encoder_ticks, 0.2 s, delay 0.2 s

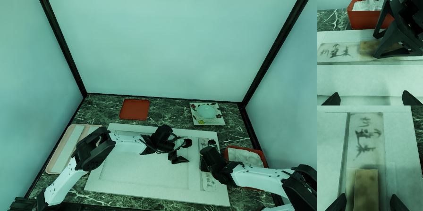R joints 42 84 29 -2 26 34, 279 -260 36, 64 -2 -77, -3 -100 0, 56. L joints -54 140 95 12 32 21, 298 -151 52, 0 -89 -46, -100 1 -3, 79. Camera -111 -31 817, 69 5 -72, 8 -100 1
2524,3005,2378,2022,2340,2431,56,1439,3641,3125,2187,2410,2288,79

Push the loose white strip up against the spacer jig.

2524,3005,2378,2022,2340,2431,56,1448,3680,3138,2190,2428,2291,80
